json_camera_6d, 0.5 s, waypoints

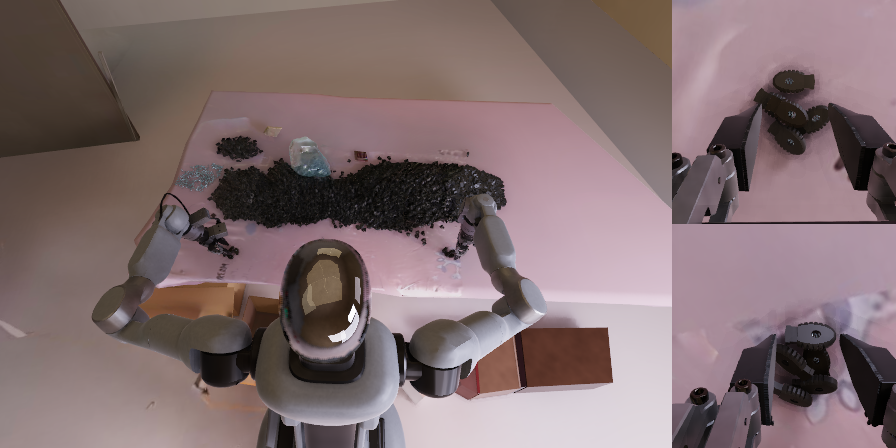R 470 115 1434, 0 56 83, -30 79 -53, 41. L -418 96 1425, 38 38 84, 38 77 -52, 44. Camera 1273, 0 -56 -83
{"right": {"position": [0.470, 0.115, 1.434], "rotation": [0.954, 0.251, -0.166, -0.301, 0.792, -0.531], "gripper": 0.041}, "left": {"position": [-0.418, 0.096, 1.425], "rotation": [0.844, -0.516, -0.145, 0.380, 0.767, -0.518], "gripper": 0.044}}

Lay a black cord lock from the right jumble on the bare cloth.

{"right": {"position": [0.470, 0.120, 1.441], "rotation": [0.954, 0.249, -0.165, -0.298, 0.792, -0.533], "gripper": 0.040}, "left": {"position": [-0.418, 0.096, 1.425], "rotation": [0.844, -0.516, -0.146, 0.380, 0.767, -0.517], "gripper": 0.042}}
